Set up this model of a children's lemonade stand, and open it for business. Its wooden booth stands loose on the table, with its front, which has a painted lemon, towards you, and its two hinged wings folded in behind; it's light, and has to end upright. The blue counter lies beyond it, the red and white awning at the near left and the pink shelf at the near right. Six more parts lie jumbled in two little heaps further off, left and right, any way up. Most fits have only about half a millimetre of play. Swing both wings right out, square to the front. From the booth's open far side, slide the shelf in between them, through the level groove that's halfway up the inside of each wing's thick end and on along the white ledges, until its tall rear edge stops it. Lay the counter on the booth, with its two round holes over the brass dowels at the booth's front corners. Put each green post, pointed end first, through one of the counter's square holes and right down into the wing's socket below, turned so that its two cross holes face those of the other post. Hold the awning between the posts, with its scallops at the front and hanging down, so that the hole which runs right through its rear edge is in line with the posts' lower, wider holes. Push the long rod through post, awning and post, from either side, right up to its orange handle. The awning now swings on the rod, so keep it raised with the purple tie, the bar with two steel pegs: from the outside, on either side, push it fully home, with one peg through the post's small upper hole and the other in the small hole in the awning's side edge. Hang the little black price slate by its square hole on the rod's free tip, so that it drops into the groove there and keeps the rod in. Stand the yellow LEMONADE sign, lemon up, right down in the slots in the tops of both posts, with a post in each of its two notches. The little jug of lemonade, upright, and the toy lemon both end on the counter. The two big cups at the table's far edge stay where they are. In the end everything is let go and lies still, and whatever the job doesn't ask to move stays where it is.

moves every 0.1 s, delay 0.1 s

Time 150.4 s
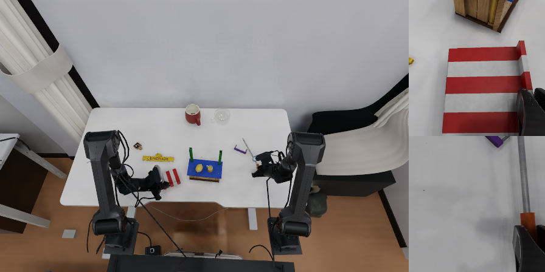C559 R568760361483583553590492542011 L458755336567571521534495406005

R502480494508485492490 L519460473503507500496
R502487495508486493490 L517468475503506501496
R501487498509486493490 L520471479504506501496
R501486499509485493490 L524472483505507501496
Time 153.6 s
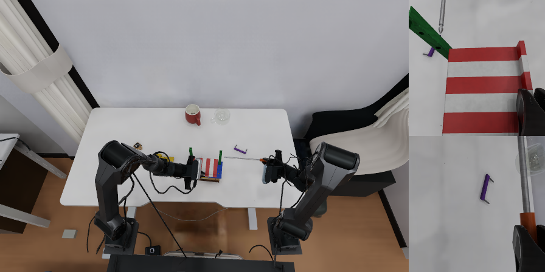C559 R568736358459561568506428569011 L498738342571569511489527404005

R498498499
R498499499
R498499499
hold
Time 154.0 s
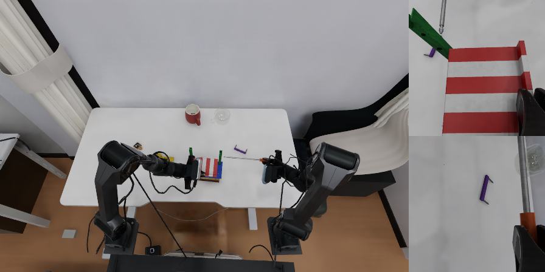C559 R567736358458560568507427568011 L499738342571569511489527404005

hold
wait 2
L501498501
L502495503
L502496503
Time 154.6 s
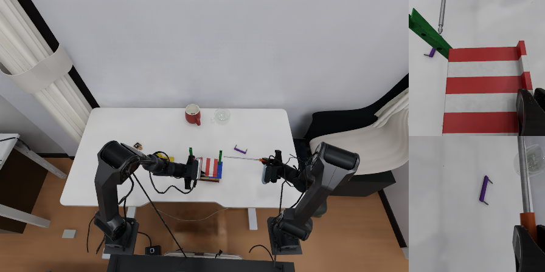C559 R567735358458560568507427568011 L499737342571569511489527404005

L502497503
L502498502
L501499502
L501499502
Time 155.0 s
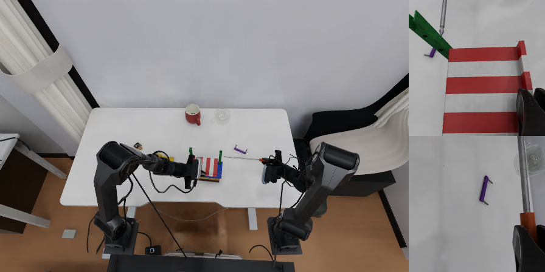C559 R567735358458560568507427568011 L499737342571569511489527404005

L502499502
L501499502
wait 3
L500501500
L501501501
hold
hold
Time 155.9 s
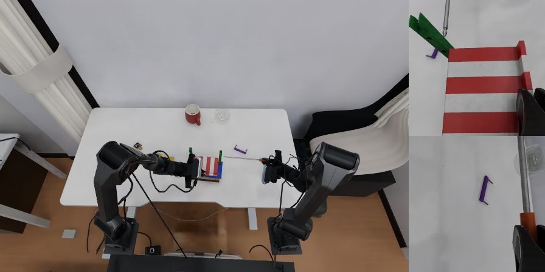C559 R567735358458560568507427568011 L499736343572569512489527404005

L500502500
L499503501
L499503503
L500502503
L500503503
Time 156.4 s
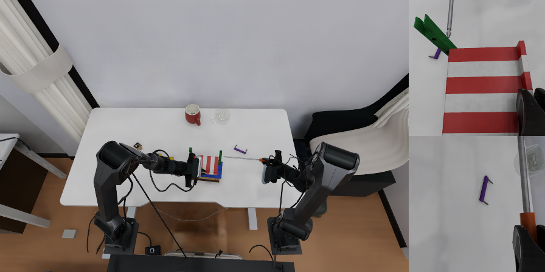C559 R567735358458560568507427568011 L499736344572568512489528405005

L500504504
L500504505
L500504507
L499504504
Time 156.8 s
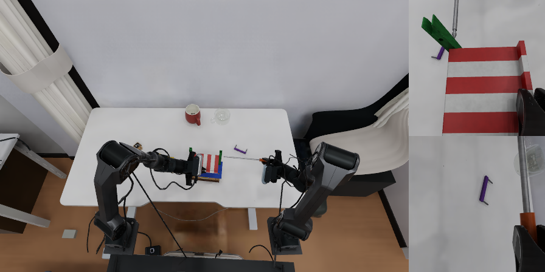C559 R567735358458560568507427568011 L500736347572568512489528405005

L499505501
L499505499
L499504499
L499504499
L499504499
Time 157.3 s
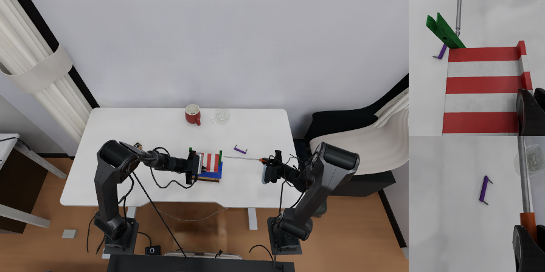C559 R567735358458560568507427568011 L500736347572569512489528405005

L499504499
L500502500
hold
hold
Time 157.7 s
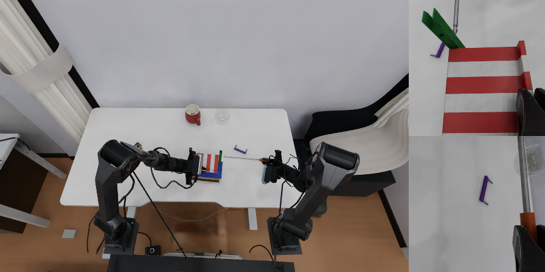C559 R567735358458560568507427568011 L500737347572569511489527404005

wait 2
R498501500
R497501500
R496501500
R495502500
R497501500
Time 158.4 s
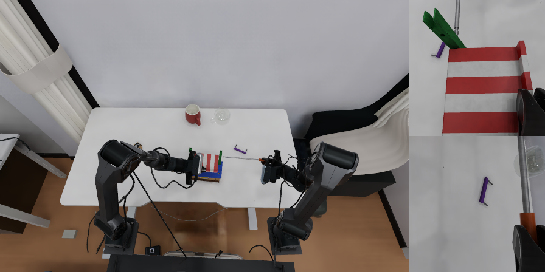C559 R566735358458560568507427568011 L500737347572569511489527404005

R498501500
R498501500
R498501500
R497501500
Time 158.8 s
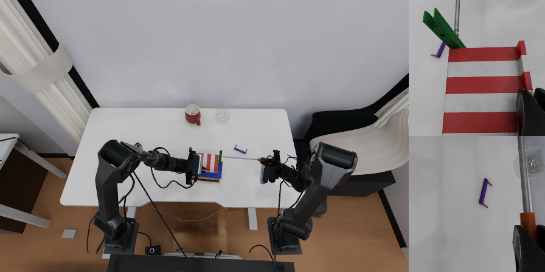C559 R565735358458560568507427568011 L500737347572569511489527404005

R497501500
R497501500
R497501500
R497500500
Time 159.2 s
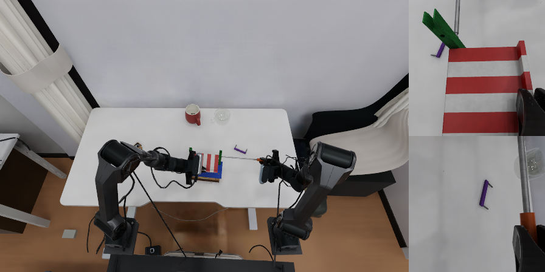C559 R564736359458560568507427568011 L500737347572569511489527404005

R496500501
R496500501
R496500500
R497500500
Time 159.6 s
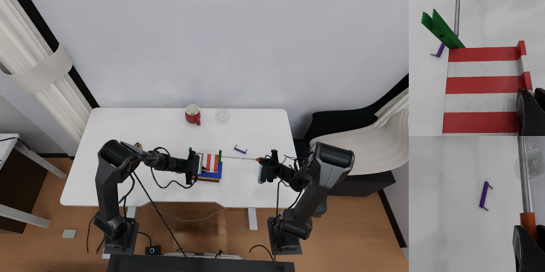C559 R563736359458560568507427568011 L500737347571569511489527404005

R496500500
R497499501
R497499501
R497499501
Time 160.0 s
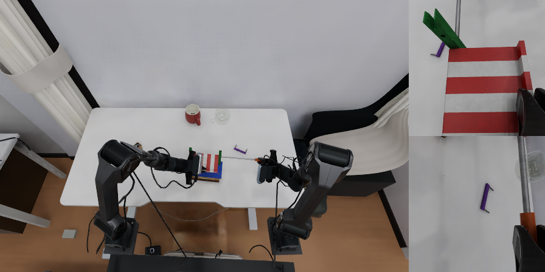C559 R562736359458560568507427568011 L500737347571569511489527404005

R496499501
R496499501
R497499501
R497499500
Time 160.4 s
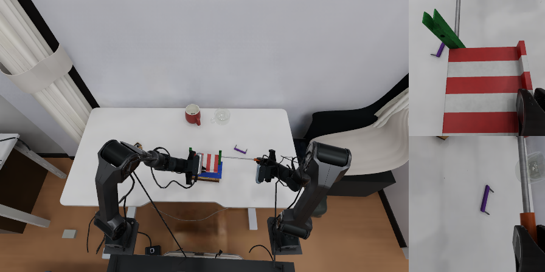C559 R561736359459560568507428569011 L500737347571569511489527404005

R496499500
R497499500
R498499501
R499498501
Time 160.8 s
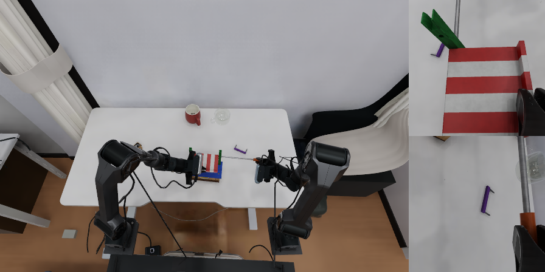C559 R560736359459561568507428569011 L500737347571569511489527404005

hold
R499498501
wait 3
R495499500501500500509
R490500500
R487500501
R488500501
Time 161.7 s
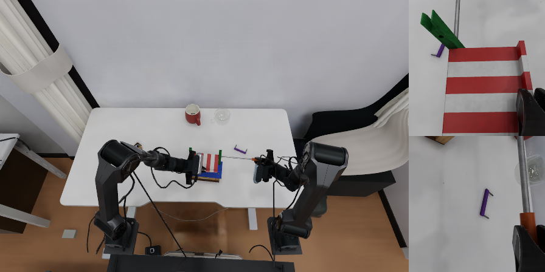C559 R557735359458560568507427568012 L500737347571569511489527404005

R489501502
R489501501
R488501501
R486502500499499500500
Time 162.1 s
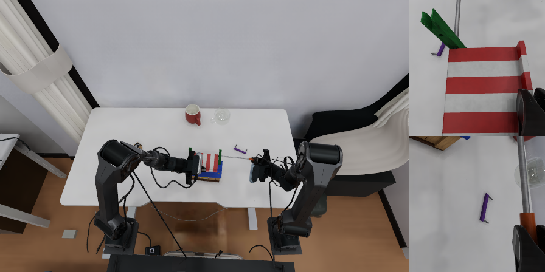C559 R555736360461560569508427568012 L499737347571569512490527404005

R482501500 L501500498
R479500500500497501500 L501500498
R477499500500496501500 L501500498
R476498500500496501500 L501500498
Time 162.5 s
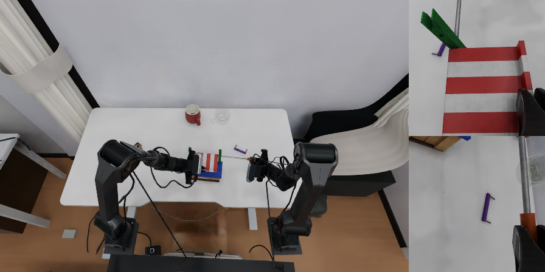C559 R553737360464562570510428569012 L499737347571569512489527404005

R474498500500495501500 L501500498
R473498500501494502500 L501500498
R472498500501494502500 L501500498
R475499500500495502500
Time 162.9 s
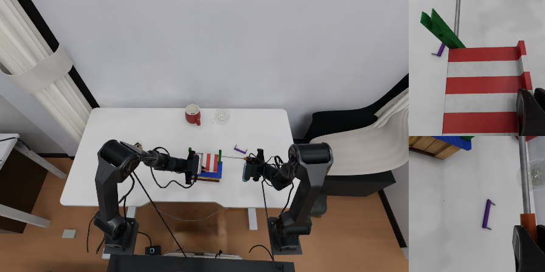C559 R549737361464562570509428569012 L499737347571569512489528405005

R473499500500495502500
R475500500500496502500
R483501503 L498500502
R483501503 L498500502
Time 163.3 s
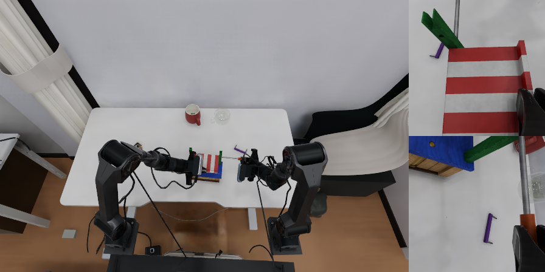C559 R542736360460561568508428569012 L500737346571569511488527405005

R483501503 L499500502
R483501503 L499500502
R487502503 L499500502
R488502503
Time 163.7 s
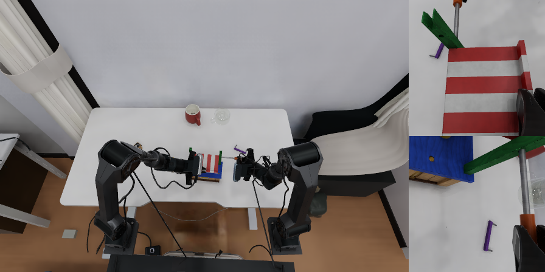C559 R537736361460561568508428569012 L500737346572569511488527404005

R489502502
R490502502
R489502502
R488502502
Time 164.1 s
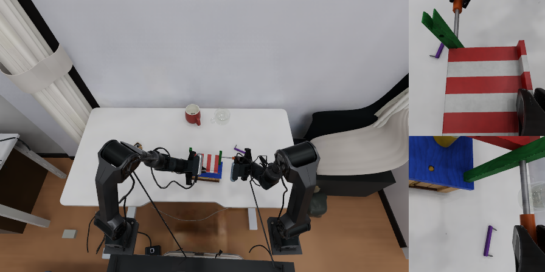C559 R535736361460561568508428569012 L500737346572569511488527404005

R488502502
R490502502
R493502502
R495502502
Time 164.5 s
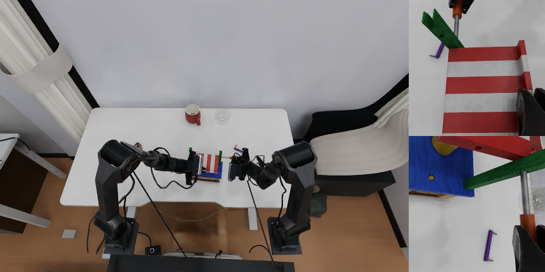C559 R533736361460561568508428569012 L500737346572569511488527405005

R497502501
R497502501
R498502501
R498502501
hold
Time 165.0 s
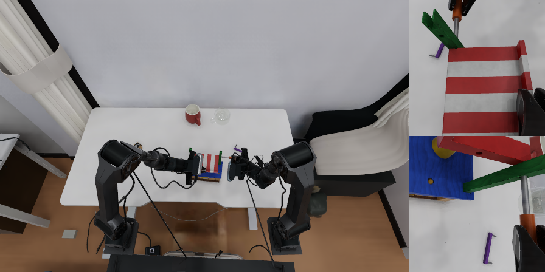C559 R532736362459560568507428569012 L500737346572569511489527404005

hold
R501502500
R501502499
R501501500
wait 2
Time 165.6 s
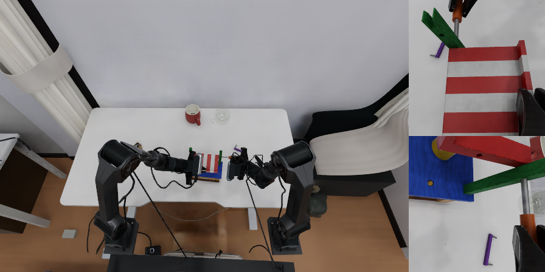C559 R531736362459561568507428569012 L500737347572569511489527404005

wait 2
R500500500
R498499500
R497500500
R497500500
R497500500
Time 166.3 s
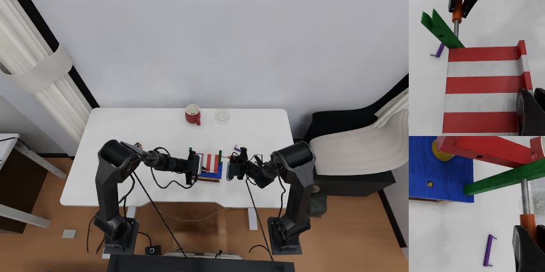C559 R531736362459561568507428569012 L500737347572569511489527404005

R497500500
R497500500
R497500500
R497500500
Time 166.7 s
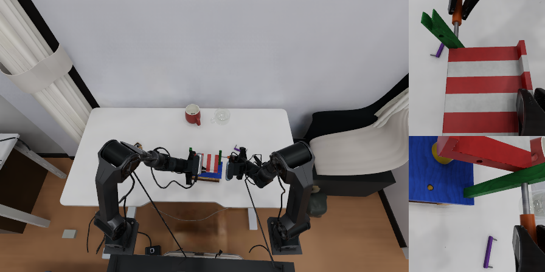C559 R530736362459561568507428569012 L500737347572569511489527404005

R496500500
R494500500
R492500500
R491500501
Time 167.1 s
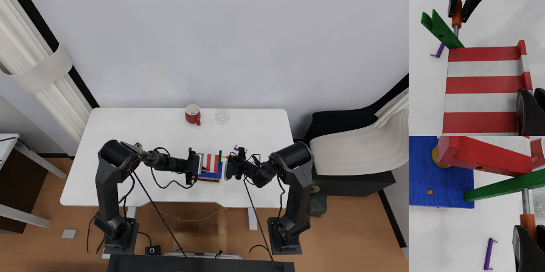C559 R528736362459561568508428569012 L500737347571569511489527404005

R490500501
R490500501
R491500501
R494500501
